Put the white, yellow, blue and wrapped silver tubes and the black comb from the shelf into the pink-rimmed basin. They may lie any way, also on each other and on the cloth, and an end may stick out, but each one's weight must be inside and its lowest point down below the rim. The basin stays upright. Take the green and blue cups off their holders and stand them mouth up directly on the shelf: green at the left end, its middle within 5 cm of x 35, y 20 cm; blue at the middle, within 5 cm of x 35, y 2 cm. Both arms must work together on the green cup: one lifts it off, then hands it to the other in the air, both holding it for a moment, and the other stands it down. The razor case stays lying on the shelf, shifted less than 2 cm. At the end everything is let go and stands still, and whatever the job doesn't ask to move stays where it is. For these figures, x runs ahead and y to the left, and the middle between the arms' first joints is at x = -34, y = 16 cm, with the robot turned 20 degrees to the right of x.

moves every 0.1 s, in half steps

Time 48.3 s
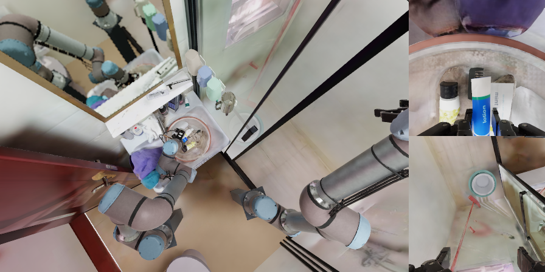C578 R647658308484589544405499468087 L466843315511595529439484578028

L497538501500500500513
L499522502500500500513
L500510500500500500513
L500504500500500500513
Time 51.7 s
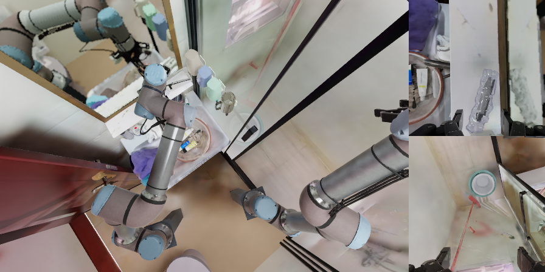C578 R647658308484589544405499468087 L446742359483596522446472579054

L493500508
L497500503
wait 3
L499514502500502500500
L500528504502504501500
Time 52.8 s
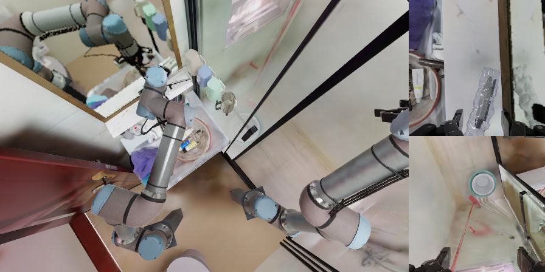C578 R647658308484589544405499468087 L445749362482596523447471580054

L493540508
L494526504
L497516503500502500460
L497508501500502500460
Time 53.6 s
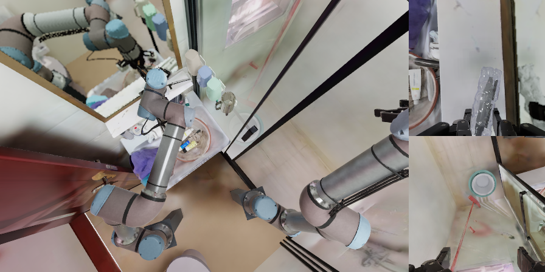C578 R647658308484589544405499468087 L444753362483596523448471580031

L501496498500500500470
L501496498500500500470
L501496498500500500470
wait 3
L505482493
L511466487
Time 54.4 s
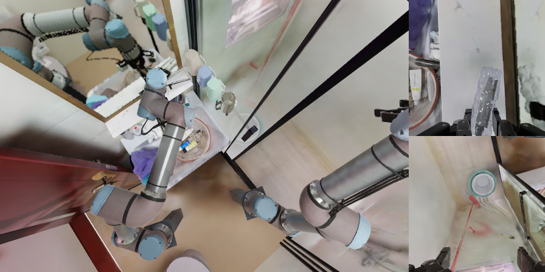C578 R647658308484589544405499468087 L444753362482596523448471580030

L525442473
L538424461
L562432438499498497490
L583444420498496495490
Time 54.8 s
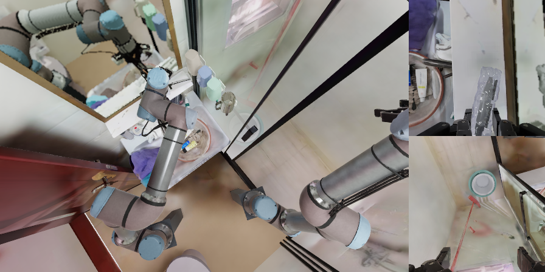C578 R647658308484589544405499468087 L448745358483596523448471580030

L614478395495494492490
L638508377493494489490
L646554373494492487490
L648590374494492487490
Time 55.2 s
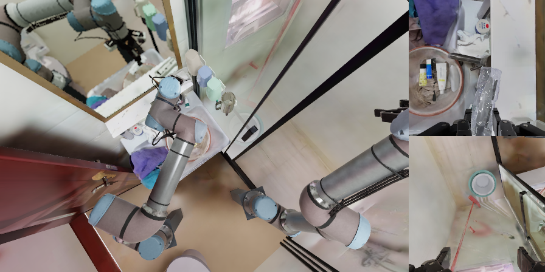C578 R647658308484589544405499468087 L461743346485597521445475579030

L632634394496492488490
L615668411495494490490
L592696432496494492490
L575714447496496492490
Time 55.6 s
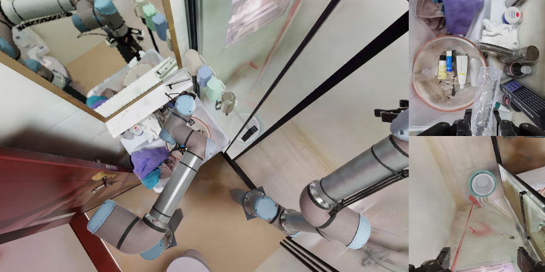C578 R647658308484589544405499468087 L478763334490598519441479578030

L560726459496496494490
L551732468498498495490
L542740473
L536742477497498497490
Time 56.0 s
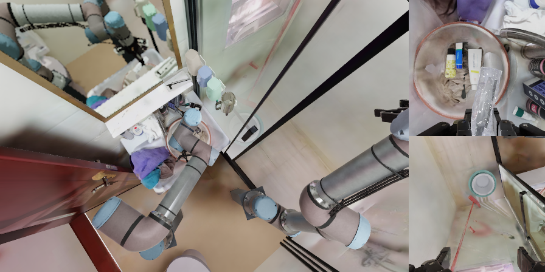C578 R647658308484589544405499468087 L484786330492598518440481577030

L528742483
L521744484
L512734490
L507724492
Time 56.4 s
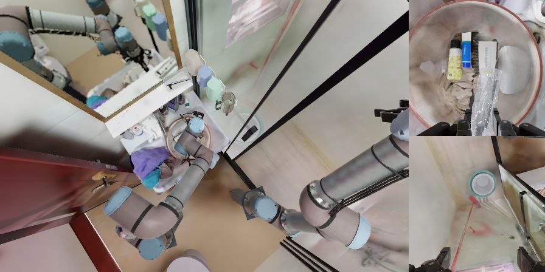C578 R647658308484589544405499468087 L487814329493598517439482577030

L502696494
L499670497
L496632499
L496602499
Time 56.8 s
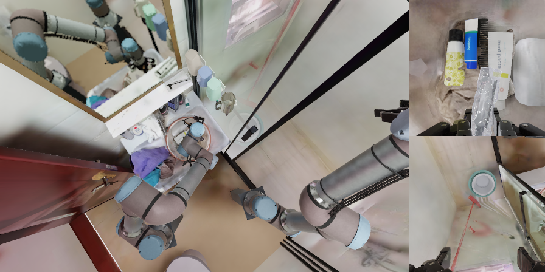C578 R647658308484589544405499468087 L488838328493598517439482577030

L496570499498500499514
L496546499500500500514
L494528498500500500514
L496518499500500500514
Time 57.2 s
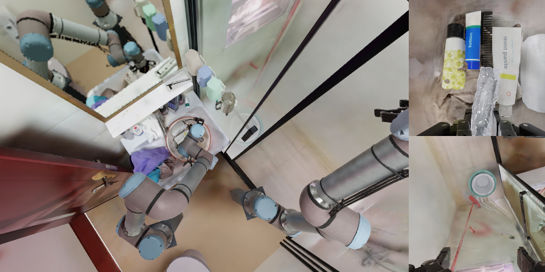C578 R647658308484589544405499468087 L488844329493598517439482577036

L496512499500500500514
L496510499
L496508499
L497506497
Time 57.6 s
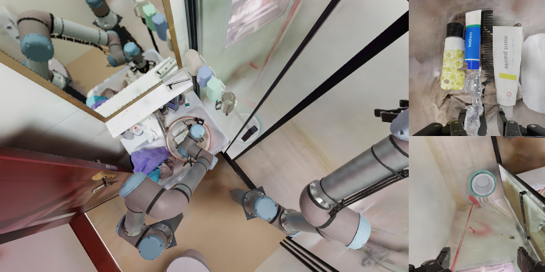C578 R647658308484589544405499468087 L488845329493598517439482577043

L497506497
L497506497
L497504497
L496504499
L496504499
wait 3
L501484498
L501466498
L501426496
L506386496
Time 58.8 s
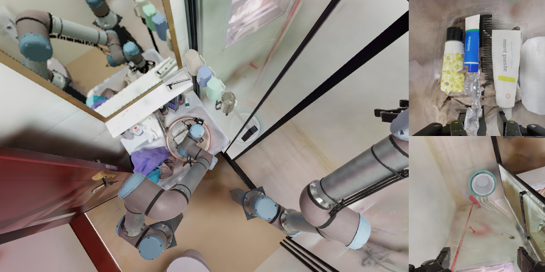C578 R647658308484589544405499468087 L487842328493598517439482577043

L505342498504500495500
L507308498505502491500
L504284501513504482523
L500270504519506473523
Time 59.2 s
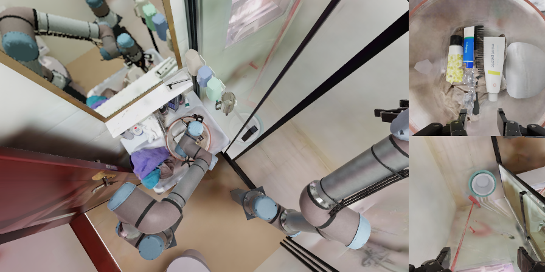C578 R647658308484589544405499468087 L488822328496598519439483577043

L493262512531508458523
L490260515537512448523
L483260522548516435515
L479258526557518423500
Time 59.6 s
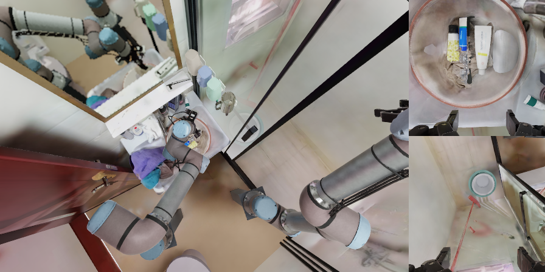C578 R647658308484589544405499468087 L487794330517593532438484577066

L475256531564520415500
L472254534569520408500
L474254541569522406500
L478254547571522407500
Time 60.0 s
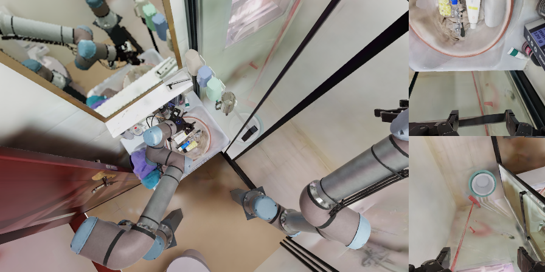C578 R647658308484589544405499468087 L484765335551568552439487578066

L488258562567520412500
L498268574563520419500
L512284588555518429500
L523304598547516438500
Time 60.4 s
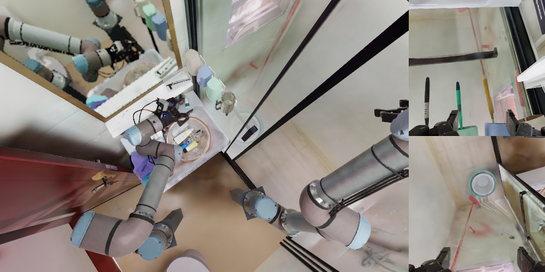C578 R647658308484589544405499468087 L484737345573531560440487579066

L531340595537512454500
L534368592529510464500
L531404576520506475500
L528428562513504483500
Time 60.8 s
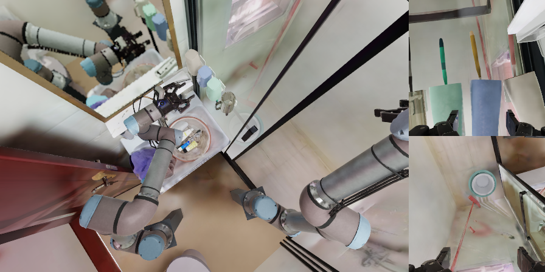C578 R647658308484589544405499468087 L488720356579510560441487580066

L519454541508502490500
L514472525505502493500
L510484512
L507492505
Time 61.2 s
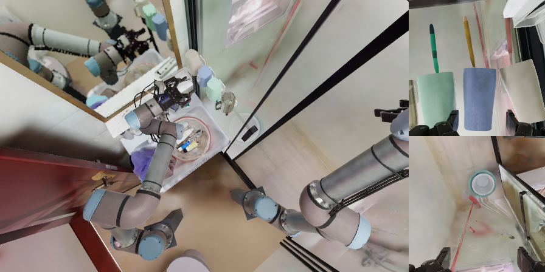C578 R647658308484589544405499468087 L489716360580506560441487580066

L506494502
L504496500
L504496500
L504498500
L503498499
L503498499
L503498499
L503498499
L503498499
L503498499
L503498499
L516498508501500503500
L530498516
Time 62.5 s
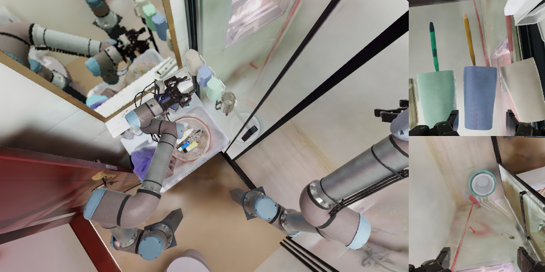C578 R647658308484589544405499468087 L490716360580506559442487580066

L550498532503500503500
L565500544505500504500
L571502550
L574504553
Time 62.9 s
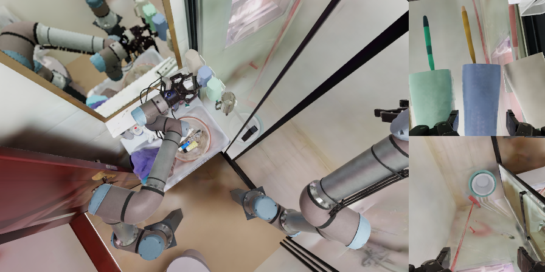C578 R647658308484589544405499468087 L497715364580506559442485580066

L563506547
L554506539
L538504529
L525504520
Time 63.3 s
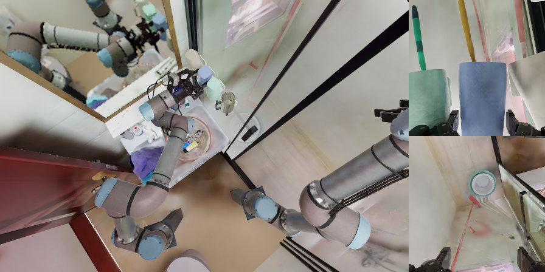C578 R647658308484589544405499468087 L504716369580506559442484580066

L515504512
L509504505
L506502502498500499460
L504502501498500499460
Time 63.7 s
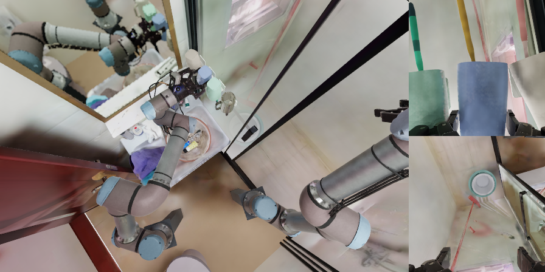C578 R647658308484589544405499468087 L505716370580506559442484580066

L502502501498500499460
hold
L498502499499500502460
L497502497499500502460
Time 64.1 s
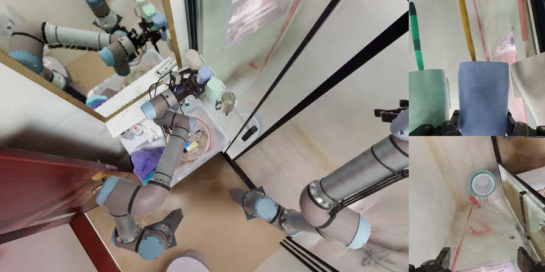C578 R647658308484589544405499468087 L505716370580506559442484580059

L497502497499500502460
L497502497
L497502497
L496502499
L496502499
L496502499
L496502499
L497502497
L497502497
L497488497
L495472496
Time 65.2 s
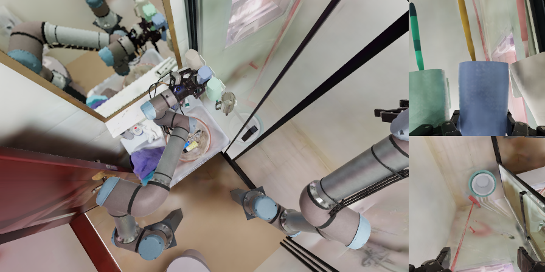C578 R647658308484589544405499468087 L505716370580506559442484580059

L493438495
L491406495
L490386492
L488386493
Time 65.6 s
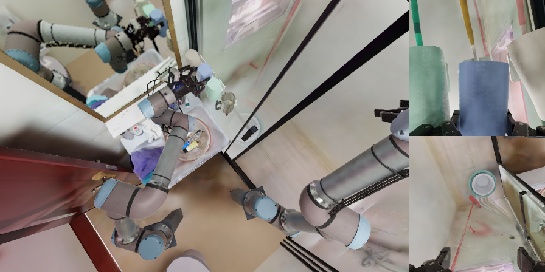C578 R647658308484589544405499468087 L505707369580507559442484580059

L474406484503498503490
L461428473504498508490
L435454452506498517490
L411472435508498524490
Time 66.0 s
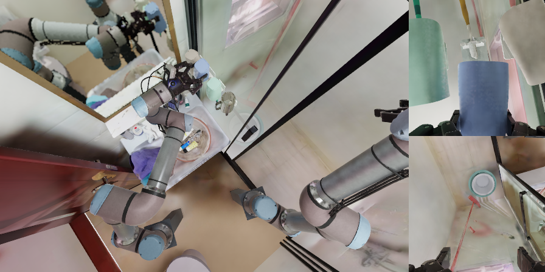C578 R647658308484589544405499468087 L501698366580508560443481580059

L401488429512496541490
L395498426516496555490
L401506433521494574490
L405512441526492591490
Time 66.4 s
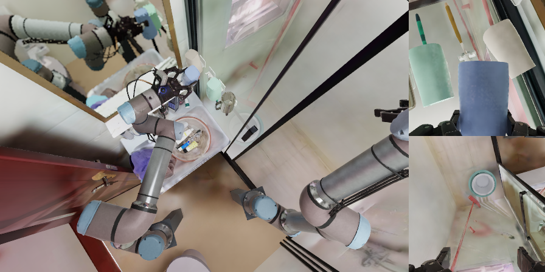C578 R647658308484589544405499468087 L491697359577518561446468578059

L409516447529492605490
L410520449532492614490
L412524450532492619490
L409526451533492623490
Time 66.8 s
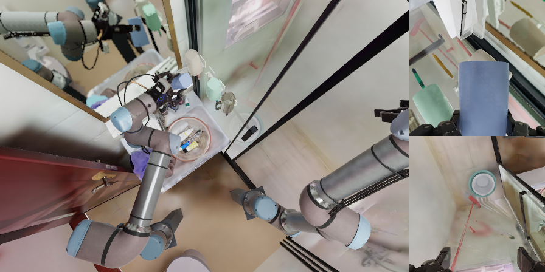C578 R647658308484589544405499468087 L481699353561540568463438570059

L406530454533492623490
L402534459533492623490
L399538462533492623490
L396542465533492623490
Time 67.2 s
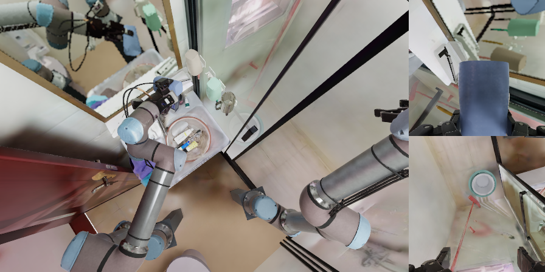C578 R647658308484589544405499468087 L468703348530555578503418557059

L394542469533490623490
L394544469533490623490
L394546475535490624490
L397548478535490624490
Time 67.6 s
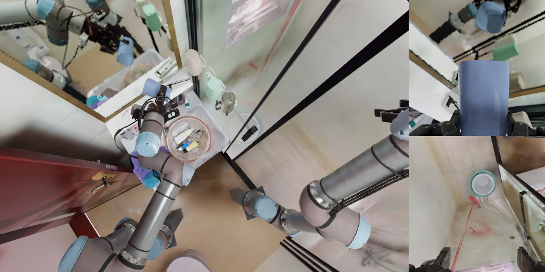C578 R647658308484589544405499468087 L457708346502552585539421547059

L398556487535490624490
L401562495533490623490
L403570502533488622490
L405578509533488622490
